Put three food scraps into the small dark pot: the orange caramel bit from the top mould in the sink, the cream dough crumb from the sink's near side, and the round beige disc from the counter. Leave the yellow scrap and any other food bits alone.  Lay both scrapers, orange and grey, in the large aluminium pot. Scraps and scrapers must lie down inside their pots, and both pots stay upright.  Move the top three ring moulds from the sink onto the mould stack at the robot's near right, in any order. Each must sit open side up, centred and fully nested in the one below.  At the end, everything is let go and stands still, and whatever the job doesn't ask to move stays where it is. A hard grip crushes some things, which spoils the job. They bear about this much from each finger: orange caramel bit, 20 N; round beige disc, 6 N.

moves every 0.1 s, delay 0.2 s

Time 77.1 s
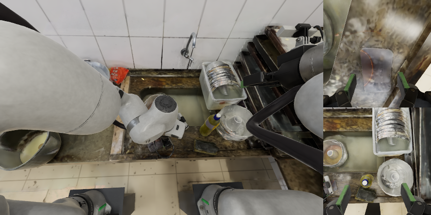C559 R583584326497587550600500505091e575543175 L509674306500600500546500411078e447523260

L502508501
L502506501
L502503501
hold
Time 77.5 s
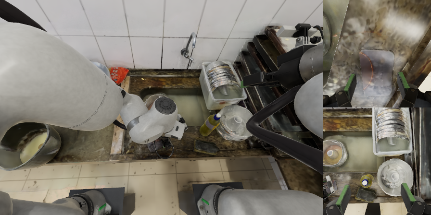C559 R583584326497587550600500505091e575543175 L509677306501600500546500411078e448524263

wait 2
L501503501
L501506500
L501506500
L501506500
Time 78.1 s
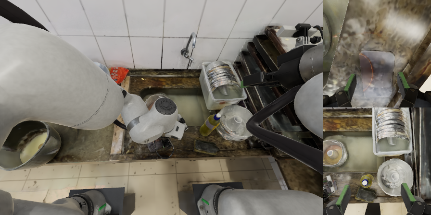C559 R583584326497587550600500505091e575543175 L509678306500600500546500411078e448525264

L501506501500500501500
L501506500
L501506501
L500506501
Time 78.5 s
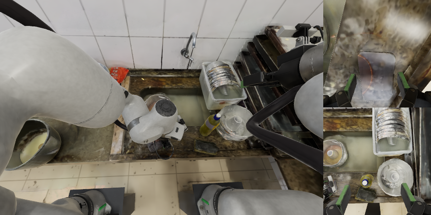C559 R583584326497587550600500505091e575543175 L510680306500600500546500411078e449526267

L501505500
L502506500
L500506501
L501506501
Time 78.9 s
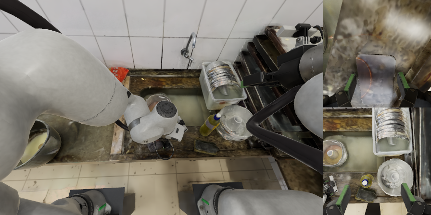C559 R583584326497587550600500505091e575543175 L510682306500600500546500411078e450527269

L501504501
L501502501
hold
L501502500
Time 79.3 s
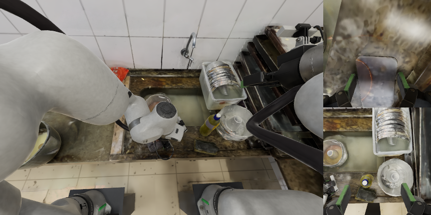C559 R583584326497587550600500505091e575543175 L510684306500600500546500411078e451528270

L500503500
L500503500
L501503500
hold
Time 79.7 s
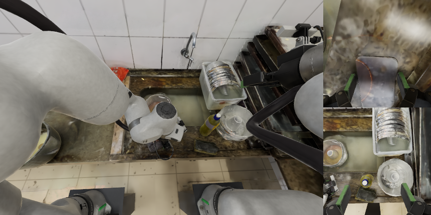C559 R583584326497587550600500505091e575543175 L509684306500600500546500411078e451528270

L501502500
L500502500
L500500500
hold
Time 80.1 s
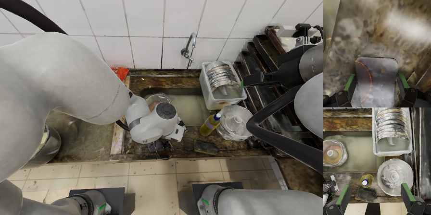C559 R583584326497587550600500505091e575543175 L510685306500600500546500411078e451529271

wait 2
L500499500
hold
L500498500500500500486
L500498500500500500486
L499499500500500500489
L498500498500500500494
L499500499500500500494
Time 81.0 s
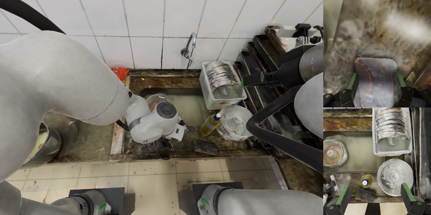C559 R583584326497587550600500505091e575543175 L510683306500600500546500411070e451528270

L500498500500500500494
hold
hold
hold
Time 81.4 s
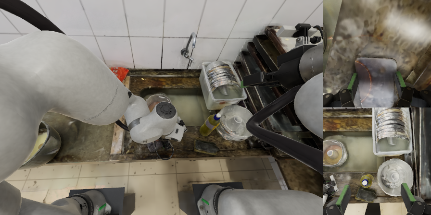C559 R583584326497587550600500505091e575543175 L510683306500600500546500411070e450528270

hold
L498488501
L496476502
L484463509500503501490
L475459513500505500490
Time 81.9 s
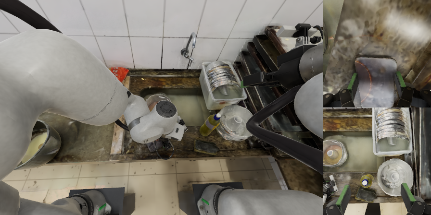C559 R583584326497587550600500505091e575543175 L510680307500600500546500411070e449526267

L468458518500505500490
L467459518500505500490
L469459518499505500490
L469458520499505499490
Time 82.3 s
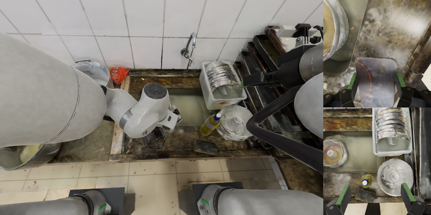C559 R583584326497587550600500505091e575543175 L499664313499600501540501408070e445519248

L468460521499505499490
L469462521499505500490
L467468521499505500490
L465472524500505500490
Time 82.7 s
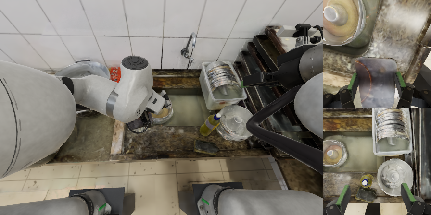C559 R583584326497587550600500505091e575543175 L486646322500600500533500406070e445517232

L465481522500505500490
L470488520500504500490
L474492518500503500490
L472496520500503500490
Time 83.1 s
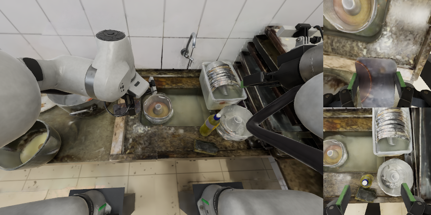C559 R583584326497587550600500505091e575543175 L472636331500600500526500403070e443516229

L471499520500503501490
L471500520500503500490
L472500520500504500490
L471500521500504500490
